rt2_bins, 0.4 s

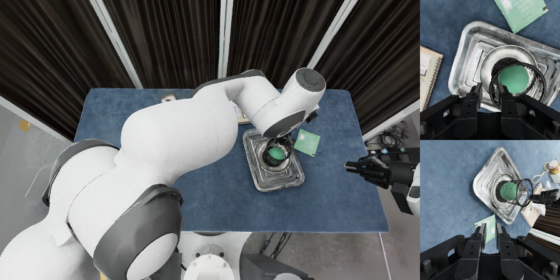R 379 -428 185, 38 52 -77, 46 62 64, 14. L 506 -217 120, 1 0 -100, -85 -53 -1, 22. Camera 187 -10 854, 38 2 -92, 2 -100 -2

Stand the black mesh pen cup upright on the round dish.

0 128 128 128 128 128 128 212 128 154 169 128 128 128 188
